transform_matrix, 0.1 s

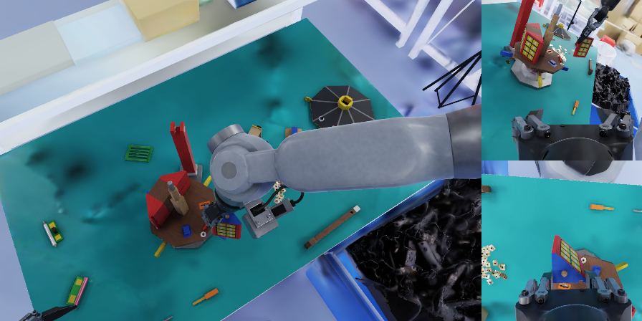R 393 28 187, 6 17 -98, -47 87 12, 47. L 219 317 182, 36 -81 -47, -68 -57 46, 84. Camera 167 11 906, 45 -5 -89, -12 -99 0
right matrix: -0.880 -0.472 0.064 0.393 -0.456 0.873 0.173 0.028 -0.138 0.123 -0.983 0.187; gripper: 0.047
left matrix: 0.642 -0.676 0.362 0.219 -0.150 -0.573 -0.806 0.317 0.752 0.463 -0.469 0.182; gripper: 0.084

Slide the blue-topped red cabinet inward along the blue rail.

right matrix: -0.742 -0.663 0.103 0.376 -0.643 0.746 0.172 0.080 -0.191 0.061 -0.980 0.190; gripper: 0.003
left matrix: 0.643 -0.676 0.362 0.219 -0.150 -0.573 -0.805 0.316 0.752 0.463 -0.470 0.182
